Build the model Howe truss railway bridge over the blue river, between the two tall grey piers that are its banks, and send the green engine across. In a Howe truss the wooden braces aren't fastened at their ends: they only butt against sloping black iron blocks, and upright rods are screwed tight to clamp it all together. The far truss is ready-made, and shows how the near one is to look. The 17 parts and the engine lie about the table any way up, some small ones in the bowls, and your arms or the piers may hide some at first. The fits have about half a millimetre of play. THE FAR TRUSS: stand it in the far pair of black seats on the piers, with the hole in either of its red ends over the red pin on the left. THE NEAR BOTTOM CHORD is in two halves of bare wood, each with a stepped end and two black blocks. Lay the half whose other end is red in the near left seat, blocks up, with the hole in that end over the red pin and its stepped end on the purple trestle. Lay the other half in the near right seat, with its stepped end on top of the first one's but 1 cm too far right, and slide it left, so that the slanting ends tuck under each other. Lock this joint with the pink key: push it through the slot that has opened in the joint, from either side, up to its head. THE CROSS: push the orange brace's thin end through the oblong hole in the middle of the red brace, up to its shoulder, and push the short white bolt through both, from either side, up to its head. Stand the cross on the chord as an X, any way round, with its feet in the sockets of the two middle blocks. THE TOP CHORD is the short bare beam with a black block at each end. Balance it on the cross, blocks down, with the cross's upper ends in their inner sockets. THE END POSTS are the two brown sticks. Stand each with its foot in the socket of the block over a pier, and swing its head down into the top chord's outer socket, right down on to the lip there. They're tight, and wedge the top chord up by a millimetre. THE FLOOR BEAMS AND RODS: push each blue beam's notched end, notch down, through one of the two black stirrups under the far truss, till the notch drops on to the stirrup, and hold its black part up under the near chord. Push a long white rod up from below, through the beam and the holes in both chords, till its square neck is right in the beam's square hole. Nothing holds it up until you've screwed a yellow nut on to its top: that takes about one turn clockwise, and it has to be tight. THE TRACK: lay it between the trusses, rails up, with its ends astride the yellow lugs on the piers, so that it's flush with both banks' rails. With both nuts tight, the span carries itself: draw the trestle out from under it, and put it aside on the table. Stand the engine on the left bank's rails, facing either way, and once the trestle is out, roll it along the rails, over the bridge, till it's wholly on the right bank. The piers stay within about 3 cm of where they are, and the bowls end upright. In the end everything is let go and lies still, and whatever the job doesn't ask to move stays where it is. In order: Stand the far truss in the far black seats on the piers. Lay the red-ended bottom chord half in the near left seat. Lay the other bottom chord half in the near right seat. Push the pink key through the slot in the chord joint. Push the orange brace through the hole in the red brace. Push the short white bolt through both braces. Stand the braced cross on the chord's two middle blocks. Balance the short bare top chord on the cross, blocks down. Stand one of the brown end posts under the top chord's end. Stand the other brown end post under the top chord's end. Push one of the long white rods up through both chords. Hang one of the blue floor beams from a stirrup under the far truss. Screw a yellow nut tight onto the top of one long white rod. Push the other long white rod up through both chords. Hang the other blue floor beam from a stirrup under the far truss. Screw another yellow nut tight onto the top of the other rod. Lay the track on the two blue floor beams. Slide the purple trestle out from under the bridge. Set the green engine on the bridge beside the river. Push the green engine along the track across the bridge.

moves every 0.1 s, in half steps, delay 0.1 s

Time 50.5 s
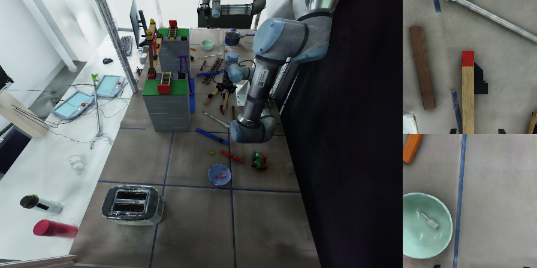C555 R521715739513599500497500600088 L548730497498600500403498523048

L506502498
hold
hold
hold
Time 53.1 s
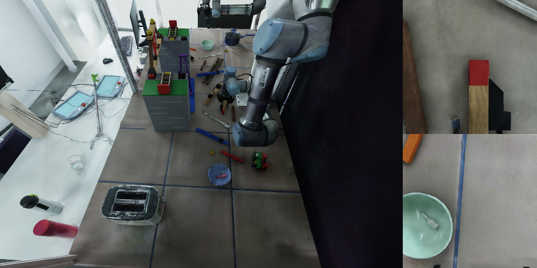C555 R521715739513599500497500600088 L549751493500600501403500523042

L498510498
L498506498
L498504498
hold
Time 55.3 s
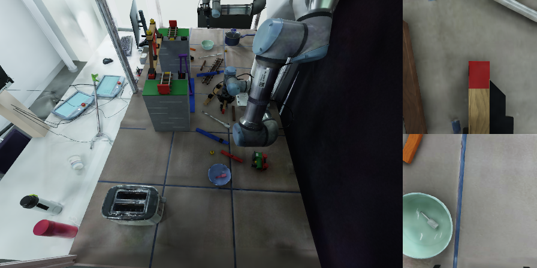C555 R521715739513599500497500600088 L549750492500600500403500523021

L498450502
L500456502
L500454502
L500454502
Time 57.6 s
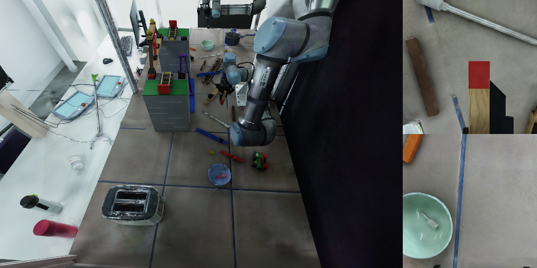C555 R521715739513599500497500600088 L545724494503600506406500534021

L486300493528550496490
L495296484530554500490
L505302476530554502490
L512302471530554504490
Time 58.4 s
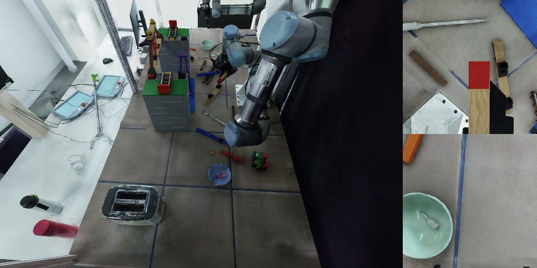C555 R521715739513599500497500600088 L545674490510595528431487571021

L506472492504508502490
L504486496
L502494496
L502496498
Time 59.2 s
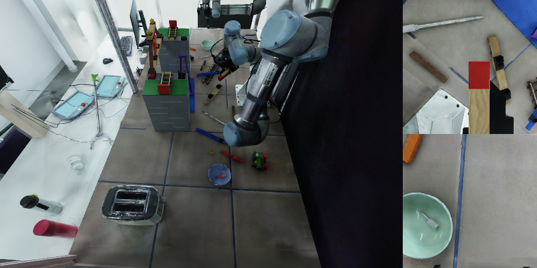C555 R521715739513599500497500600088 L545670489511595529434485574021

L505424526521524509490
L512352543537546520490
L525292553550568531490
L537268548554576539490
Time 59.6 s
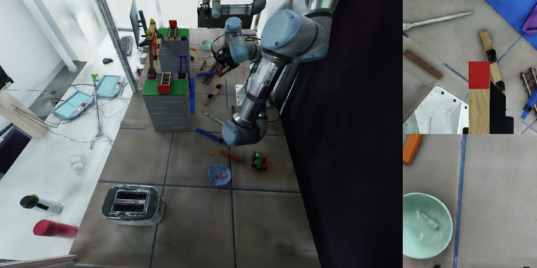C555 R521715739513599500497500600088 L546659492510592537444474579021

L538296536548568537490
L531356520534548528490
L523412511521530519490
L512454503511516509490
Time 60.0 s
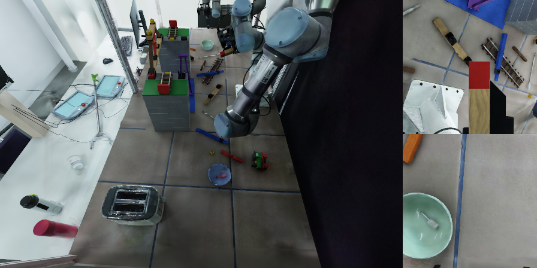C555 R521715739513599500497500600088 L550638496510586551469454583021

L506478502506508506490
L502490502
hold
hold
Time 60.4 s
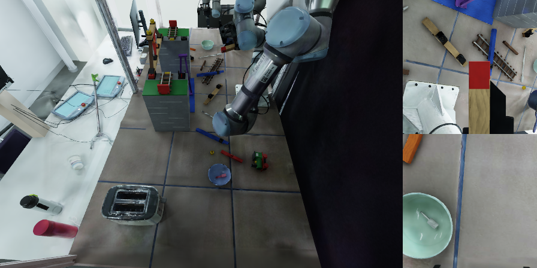C555 R521715739513599500497500600088 L551634497509584553474450583021

hold
hold
hold
hold
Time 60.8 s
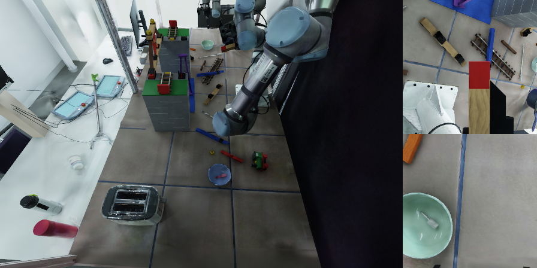C555 R521715739513599500497500600088 L551633497509584554475450583021

hold
R491498490498492502500
R472492461495474510500
R445484415487444521500
R420470356480408533500
R407454297474376545500
R410434243469348554500
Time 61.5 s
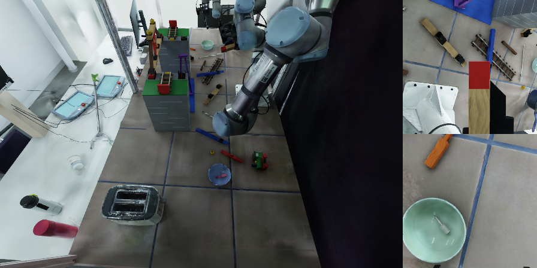C555 R513712728504600496471505596088 L551634497509584553475450583021

R434444285474376545500
R457430258473364548500
R484418242473358552500
R495432294478386541500
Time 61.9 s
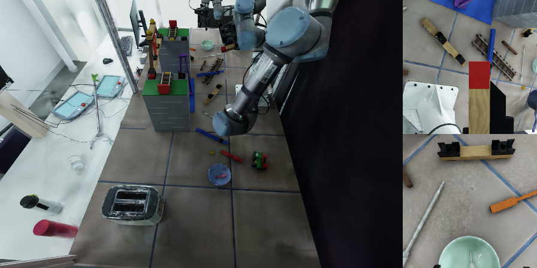C555 R505706703491598485427504569088 L551634497509584553475450583021

R516424281476380545500
R535422290478384545500
R545422301478390543500
R545434339482408537500
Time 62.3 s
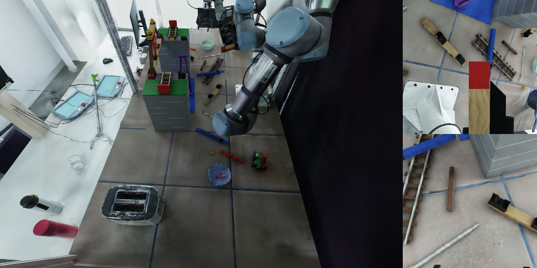C555 R506697676484594468403492524088 L551634497509584553475450583021

R536454390487436525500
R524472435493462514500
R514484465496480508500
R507492484498490504500
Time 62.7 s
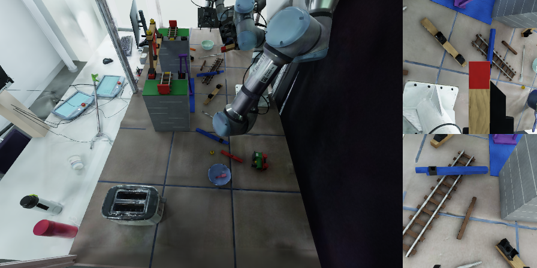C555 R510690661484589458402480494088 L551634497509584553475450583021

R504496492
R504498496
hold
hold
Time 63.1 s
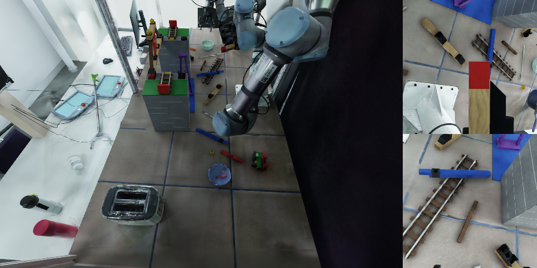C555 R511690660485589457403479492088 L551634497509584553475450583021

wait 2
R494498492500498500500
R478494463498490504500
R457484418497478510500
R434472361493462516500
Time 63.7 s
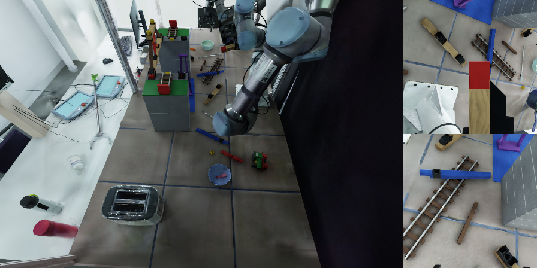C555 R510689657485589456403478490088 L551634497509584553475450583021

R417458302487448523500
R410442241484434529500
R430452284485444523500
R440436241481436527500
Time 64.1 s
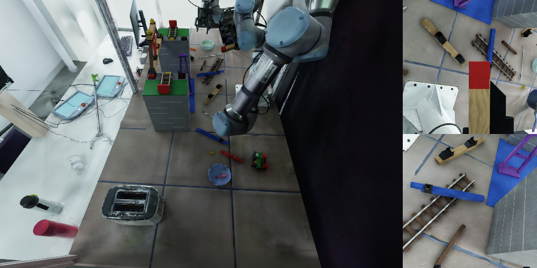C555 R501685637487585450409470473088 L551634497509584553475450583021

R461452306487454521500
R470432253481442525500
R488408200476432529500
R494420248479444525500
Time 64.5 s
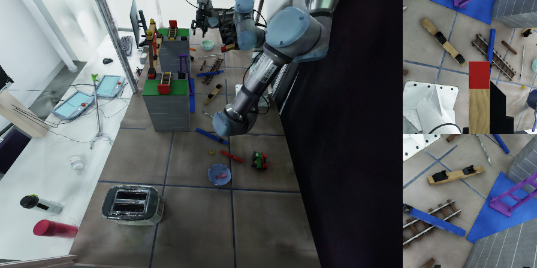C555 R496678609491580441421458455088 L551634497509584553475450583021

R516396203474434529500
R520420279479452521500
R544394237473442526500
R537418302479456519500
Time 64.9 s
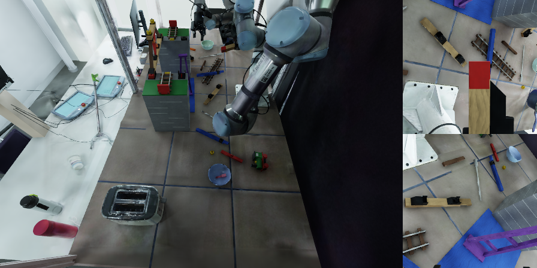C555 R496667576499574432440445442088 L551634497509584553475450583021

R563390260471448524500
R552414319479460517500
R578386283471452522500
R601364268467448524500
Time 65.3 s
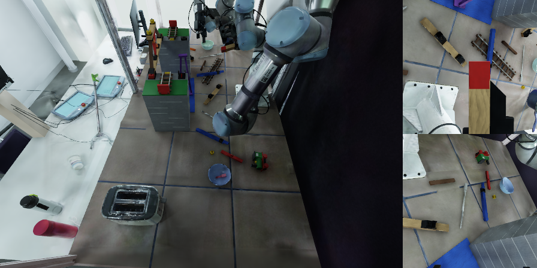C555 R502655550507566426458434438088 L551634497509584553475450583021

R588386313473458520500
R602372310471456522500
R605374326471458520500
R600380344473462518500
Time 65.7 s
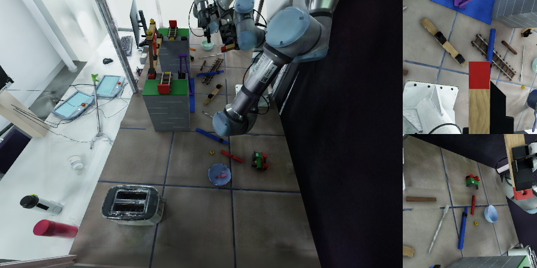C555 R514641525516558420476424440088 L551634497509584553475450583021

R583400377477470513500
R558432419484480509500
R535458452490488505500
R519478475494494502500
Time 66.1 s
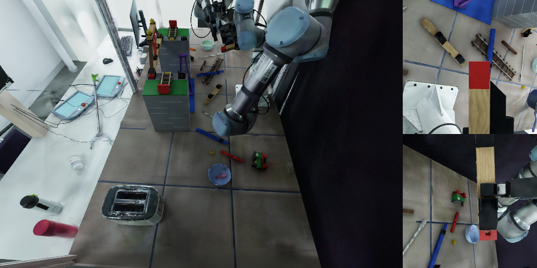C555 R525628509524551417489417446088 L551634497509584553475450583021

R507490488
R504496492
R500498496
hold
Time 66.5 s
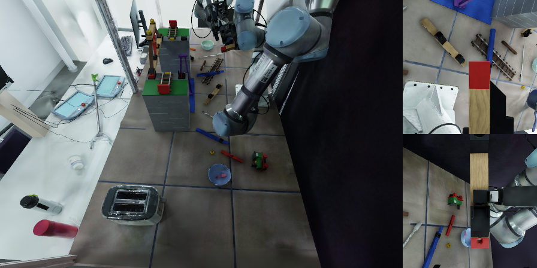C555 R526626508525550417490416447088 L551634497509584553475450583021

hold
hold
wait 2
R506506492500500502462
R513510483500500502462
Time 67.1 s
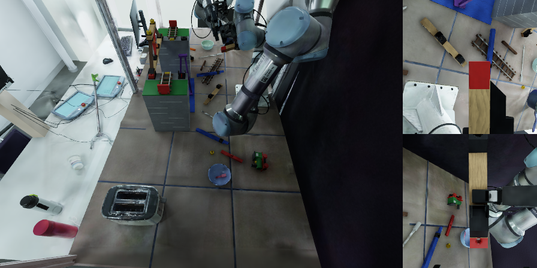C555 R526626507525550417490416447088 L551634497509584553475450583021

R519516475500500502462
R521514475
R522516471500498502471
R522518469500498502487
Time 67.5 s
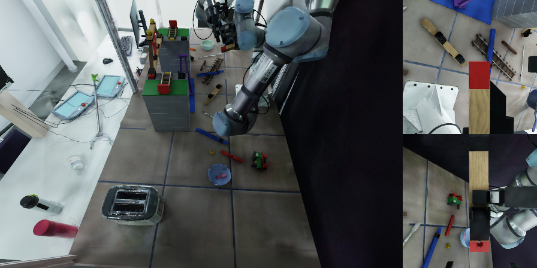C555 R527628505525550417490416447049 L551634497509584553475450583021

R522518469
R522516469
R520516471
R521514473
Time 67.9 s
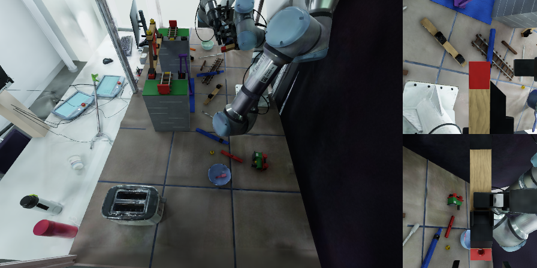C555 R530631501525550417491416446050 L551634497509584553475450583021

R517510479
R515510479
R511508481
R511508481
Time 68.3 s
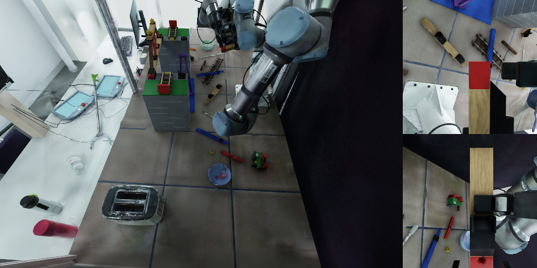C555 R531632498525550417491416446050 L551634497509584553475450583021

R509510481
R507510484
R507510484
R507508486
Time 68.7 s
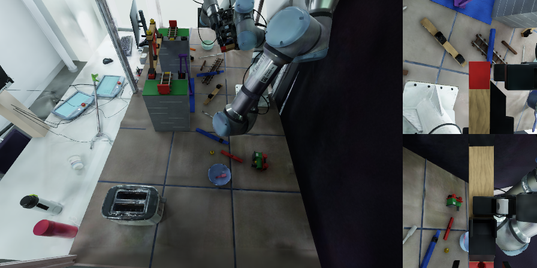C555 R532633496525550417491416446050 L551634497509584553475450583021

R505508488
R505506490
R504506492
R504506492
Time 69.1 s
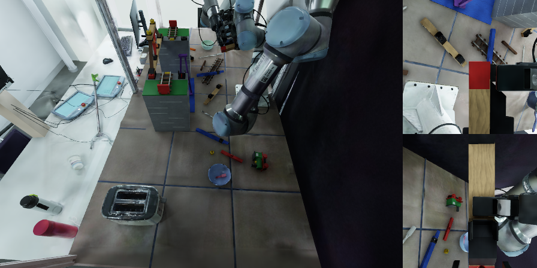C555 R533634495525550417491416446050 L551634497509584553475450583021

R504506492
R504506492
R504504492
R504504492
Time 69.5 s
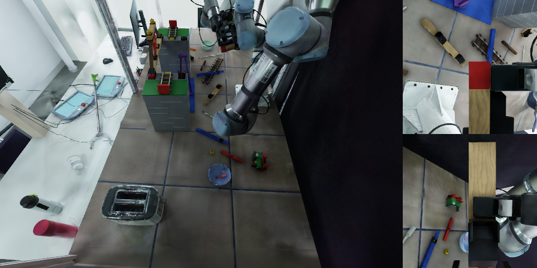C555 R533634494525550417491416446050 L551634497509584553475450583021

R504504494
R504504494
R504504494
R504504494
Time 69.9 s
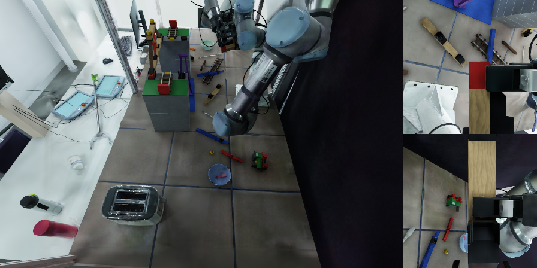C555 R534635493525550417491416446050 L551634497509584553475450583021

R504506492
R502506492
R502504494
R502504496500500500460
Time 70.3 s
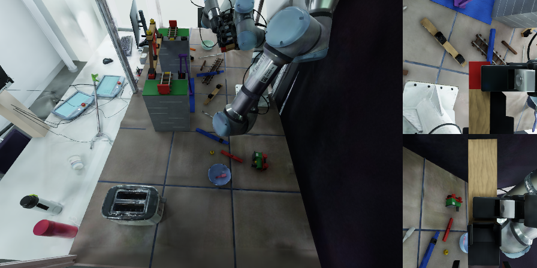C555 R534636492525550417491416446050 L551634497509584553475450583021

R502502498500500502460
R502502498500498502460
hold
R502500500500498500460
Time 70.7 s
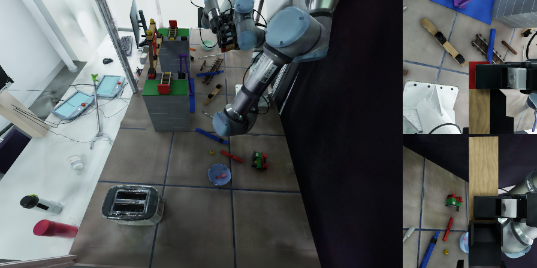C555 R534636492525550417492416446031 L551634497509584553475450583021

R502500500500500500469
R502500500500500500469
R502500500500500500469
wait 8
L500500500500500500517
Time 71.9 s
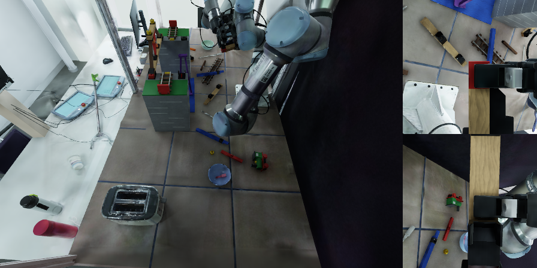C555 R534636491525551417492416446031 L551634497509584553475450583021

L500500500500500500517
L500500500500500500517
L500500500500500500517
L500500500500500500510
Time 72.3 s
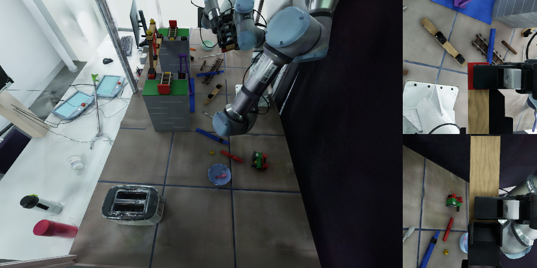C555 R534636491525551417492416446031 L551634497509584553475450583039

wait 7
L500490492
L497480486
L497478484
L497472482
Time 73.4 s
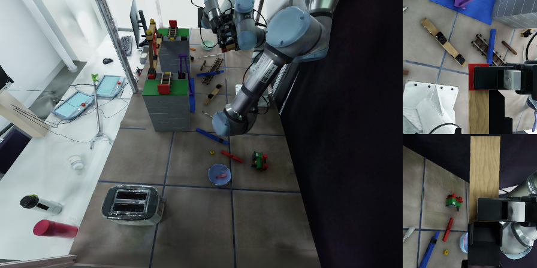C555 R534636491525550417492416446031 L551632496509584553475450583038

L497468480
L497464478
L497466480
L497464478
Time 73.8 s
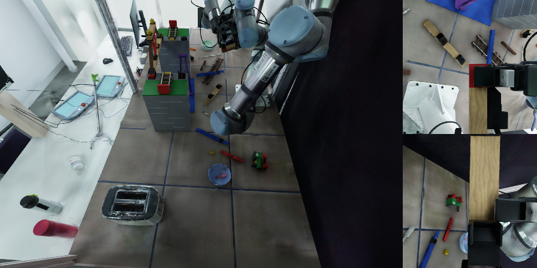C555 R534636491525550417492416446031 L550629494509584553475450583038

L497464478
L497462476
L499464478
L499472482
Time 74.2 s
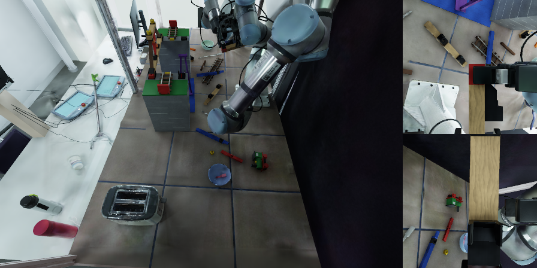C555 R534636491525550417492416446031 L550625491509584553475450583038

L499482488
L500490494
L500494498
L502498498
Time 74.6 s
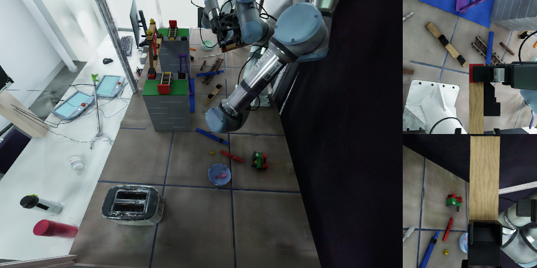C555 R534636491525550417492416446031 L550622490509584553475450583038

L502498500
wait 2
L500498500500502502500
L496494498502506508500
L490488497505514516500
L482480495510524528500
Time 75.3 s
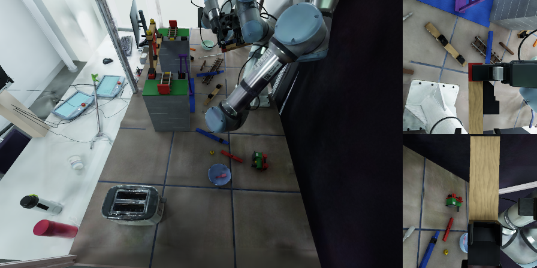C555 R534636491525550417492416446031 L550622489509584554477449583038

L476470493512534539500
L469462492515544549500
L465454488515552561500
L461446486516558571500
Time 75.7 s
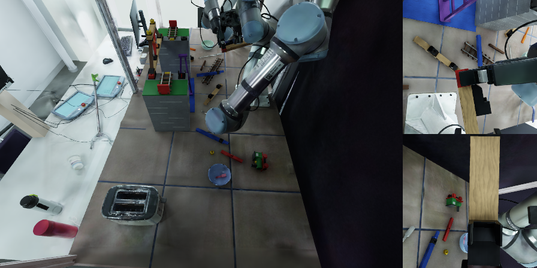C555 R534636491525550417492416446031 L547618489504582557495443582038

L461438484516564581500
L461432480515568589500
L463426478513570595500
L465424476509572600500
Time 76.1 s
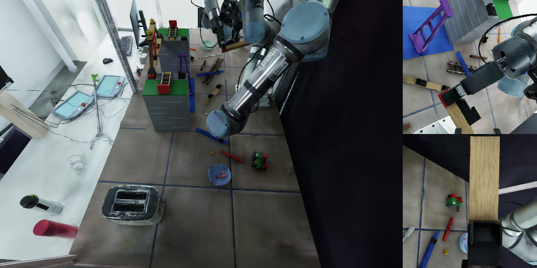C555 R534636491525550417492416446031 L542610487492577564540444572038

L469422476506572602500
L474420473504570604500
L478422473500566602500
L484424473498562600500
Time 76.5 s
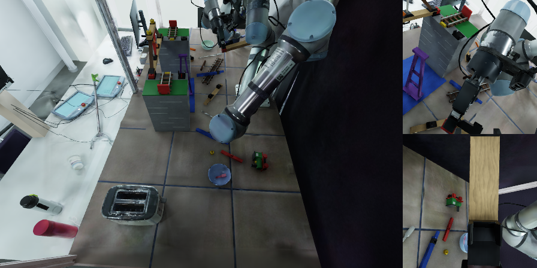C555 R534636491525550417492416446031 L539601484481569570579468553038

L489428475495556596500
L491434474495550590500
L495440478494544580500
L497450480494536570500
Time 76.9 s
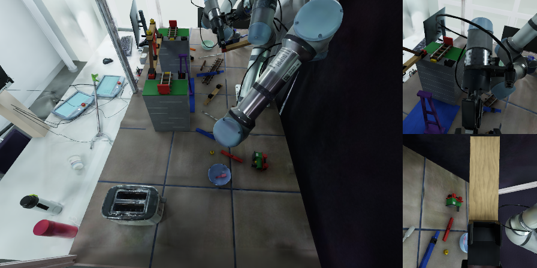C555 R534636491525550417492416446031 L537593481473562574594499535038

L499460484493528556500
L499470488494520540500
L500482492497512526500
L498490494499508514500
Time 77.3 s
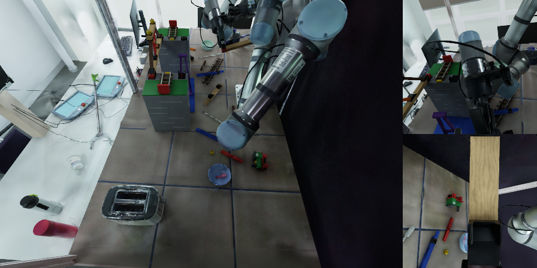C555 R534636491525550417492416446031 L537587479468556576594526521038

L498494498498504508500
hold
hold
hold
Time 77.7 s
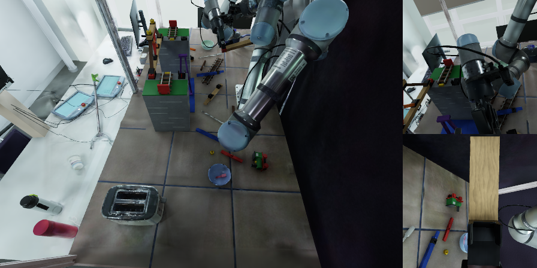C555 R534636491525550417492416446031 L537587479467555577594529519038

L496498500500500502500
L488488499500502508500
L478474495501504520500
L464454492500508534500
